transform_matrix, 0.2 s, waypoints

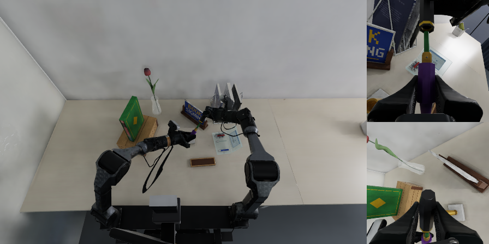R 447 -164 238, 50 63 -60, 0 -69 -72, 22. L 364 -87 162, 35 -88 -30, -77 -46 45, 22. Camera -100 -24 1043, 53 -2 -85, -2 -100 1
right matrix: 0.868 -0.002 0.496 0.447 -0.359 -0.693 0.625 -0.164 0.342 -0.721 -0.603 0.238; gripper: 0.022
left matrix: 0.535 -0.767 0.354 0.364 -0.076 -0.461 -0.884 -0.087 0.842 0.446 -0.305 0.162; gripper: 0.022

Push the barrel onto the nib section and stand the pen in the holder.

right matrix: 0.857 -0.006 0.515 0.442 -0.373 -0.697 0.613 -0.161 0.355 -0.717 -0.600 0.234; gripper: 0.000
left gripper: 0.000
